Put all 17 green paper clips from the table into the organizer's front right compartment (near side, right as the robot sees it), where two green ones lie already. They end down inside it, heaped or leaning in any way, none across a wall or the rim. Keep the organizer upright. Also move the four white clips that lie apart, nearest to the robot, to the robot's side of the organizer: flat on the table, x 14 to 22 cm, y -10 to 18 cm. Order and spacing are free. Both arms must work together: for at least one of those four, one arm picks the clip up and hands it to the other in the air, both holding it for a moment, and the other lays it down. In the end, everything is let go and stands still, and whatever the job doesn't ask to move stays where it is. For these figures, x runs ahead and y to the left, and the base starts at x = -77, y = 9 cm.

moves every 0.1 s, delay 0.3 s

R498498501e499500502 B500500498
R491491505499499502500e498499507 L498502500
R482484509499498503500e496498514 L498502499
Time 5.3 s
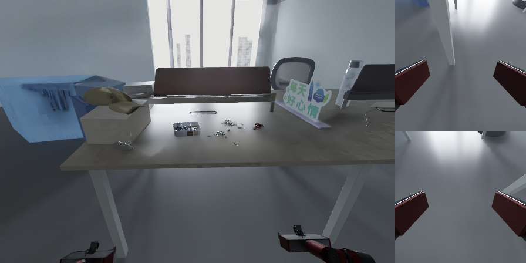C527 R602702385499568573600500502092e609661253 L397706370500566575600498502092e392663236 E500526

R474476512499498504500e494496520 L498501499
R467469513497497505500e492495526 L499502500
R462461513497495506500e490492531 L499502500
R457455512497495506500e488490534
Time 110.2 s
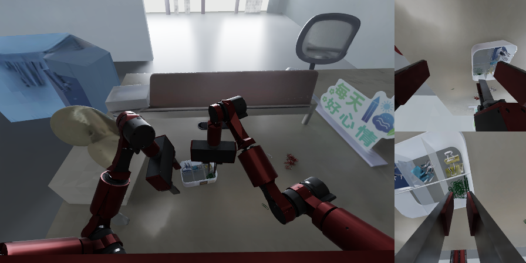C545 R514666359500600499600500494017e559623303 L481652339534594500499500600092e435638288 E500545

R504500500500499501500e504502500
R514502498500497502500e513509498
R527505495500493503500e526517496
R539507491500489503500e538524493
R549509484501485503500e547529488
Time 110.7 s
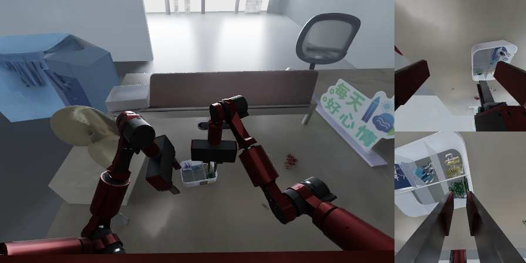C545 R515665359499600500600501495017e561624303 L481652339534594500499500600092e435638288 E500545

R556511475502482502500e554532482
R559512466502480500500e558531477
R559512458501478499500e558527472
R556512452500477498500e556523470
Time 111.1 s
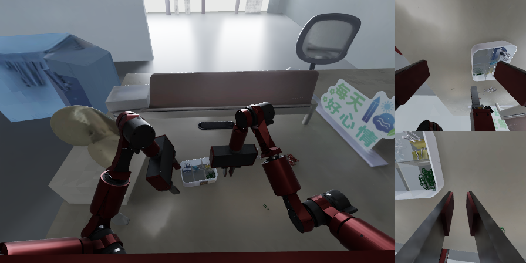C545 R533668354494600500599506515017e577634299 L481652339534594500499500600092e435638288 E500545

R551510451500477496500e552517469
R543508455500480496500e544512472
R532506464500485497500e533507478
R519503478499491498500e519503487
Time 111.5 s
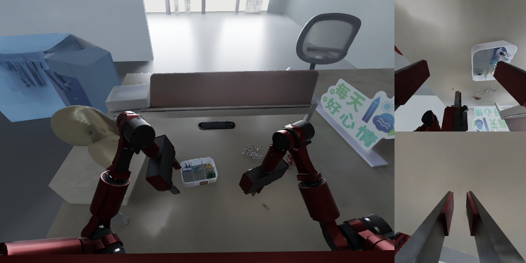C545 R557673335495600501587504548017e601645288 L481652339534594500499500600092e435638288 E500545

R507501492499497499500e507501496
hold
hold
hold
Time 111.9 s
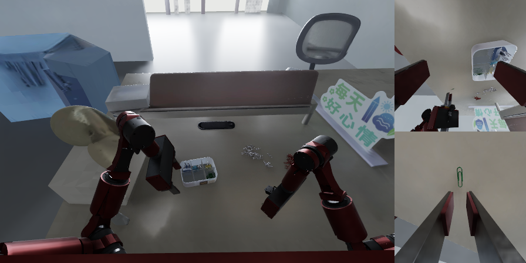C545 R569675322500600499576501564017e614649280 L482652339534594500499500600092e435638288 E500545

hold
R497503504
R495506507
R495505506
R495504506
R494504506
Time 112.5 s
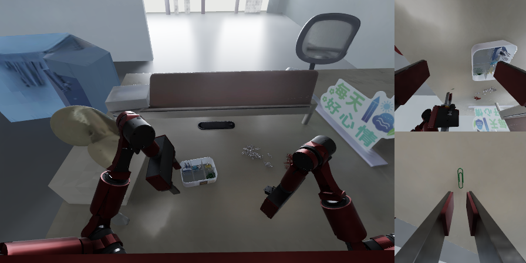C545 R568676323499600499576501565017e613649280 L481652339534594500499500600092e435638288 E500545

R495504505
R496504505
R498505503
R499505501
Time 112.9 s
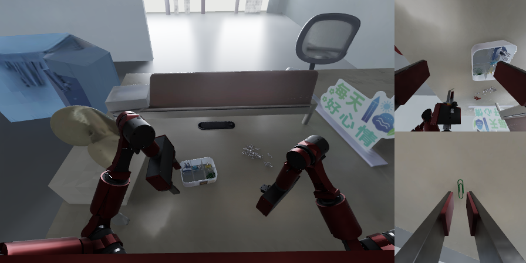C545 R566678326499600499576501565017e612649281 L481652339534594500499500600092e435638288 E500545

R499504500
R500504500
R500504500
R500502500
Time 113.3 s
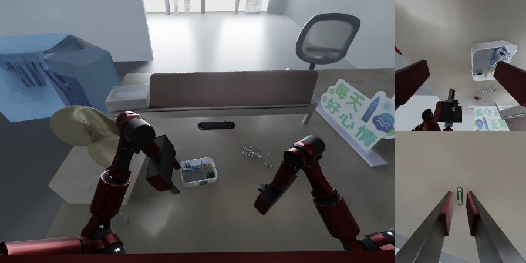C545 R565680327499600500576501565017e611649281 L481652339534594500499500600092e435638288 E500545

hold
hold
R500500500500500500495
R500500500500500500495
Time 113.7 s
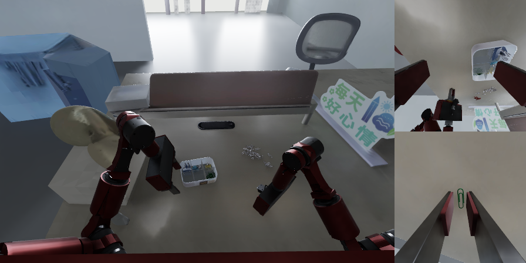C545 R564681327499600500576501565017e611649281 L481652339534594500499500600092e435638288 E500545

R500500500500500500494
R500500500500500500495
R500500500500500500495
R500500499500500500495
R500500499500500500495
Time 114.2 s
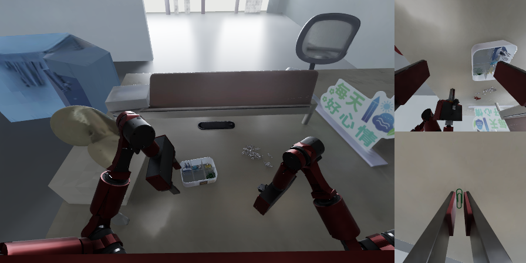C545 R565681328500600500576500564009e612649281 L481652339534594500499500600092e435638288 E500545

R500500499500500500495
R500500500500500500495
R500497500500500500506
R500495499
R500491500
R500487500
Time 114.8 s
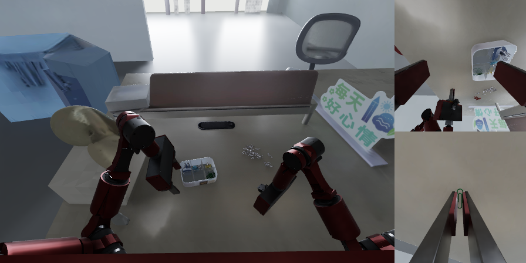C545 R565681327500600500576500565007e612649281 L481652339534594500499500600092e435638288 E500545

R499491500
R499497500
hold
hold
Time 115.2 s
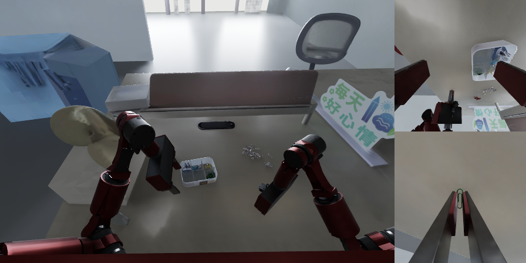C545 R565678327500600500576500565007e611648282 L481652339534594500499500600092e435638288 E500545

hold
R496499504500501500500e496498503
R485497515500505501500e486495512
R471494528500510502500e473490521
R459491538500514503500e462485528
R449488542499515503500e454479532
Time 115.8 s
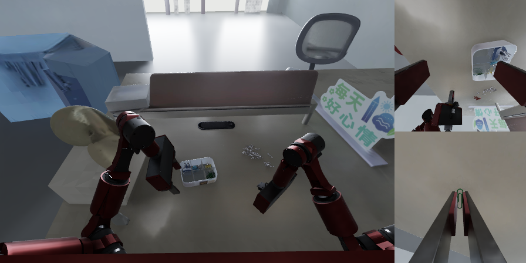C545 R563677328499600499577501563007e608647284 L482652339534594500499500600092e435638288 E500545

R443485541499516502500e448473533
R440483537500516500500e447469530
R442483531500514499500e448466526
R447483524500511498500e452467520
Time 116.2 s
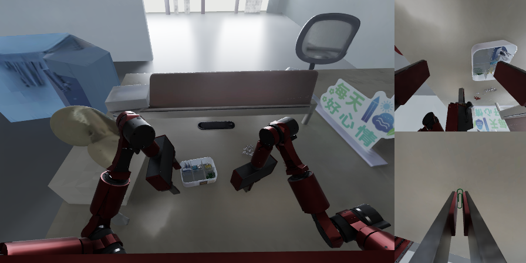C545 R544673344495600499590505544007e592640295 L481652339534594500499500600092e435638288 E500545

R455486516500509497500e459470515
R467489510500507498500e469476509
R481493505500504498500e482486505
R492497501e493494502
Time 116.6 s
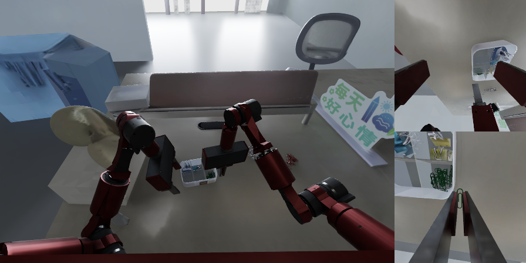C545 R521667357497600499597503524007e572628305 L481652339534594500499500600092e435638288 E500545

R498498500
hold
hold
hold
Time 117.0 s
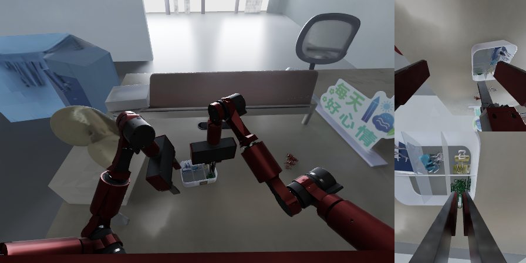C545 R513665358500600499598501519007e564622307 L481652339534594500499500600092e435638288 E500545

R500506500
R500511500
R500511500
R500510500
R500509499
R500508499e496506492
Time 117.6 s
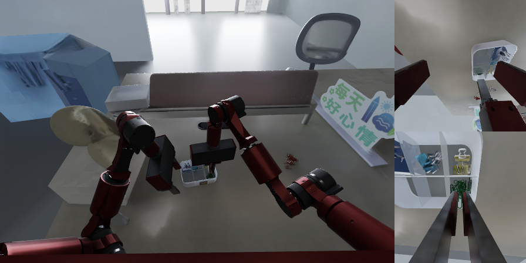C545 R513667359500600499598501519007e564623307 L481652339534594500499500600092e435638288 E500545

R500508500e496505492
R500505499
R500501500
hold
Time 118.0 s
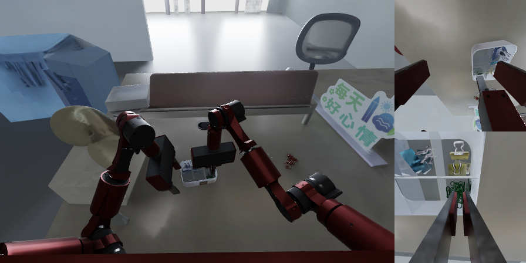C545 R514672359500600500598500519007e564624305 L481652339534594500499500600092e435638288 E500545

R500499500500500500514
R500499500500500500505
R500499500500500501495
hold
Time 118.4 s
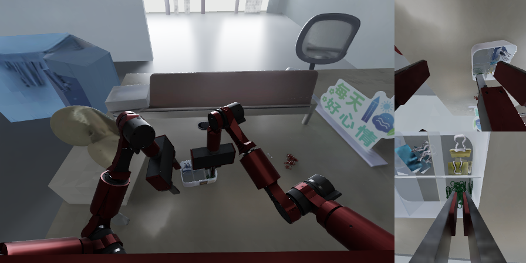C545 R514673358500600499598500519017e563625304 L481652339534594500499500600092e435638288 E500545

hold
hold
hold
R500494500
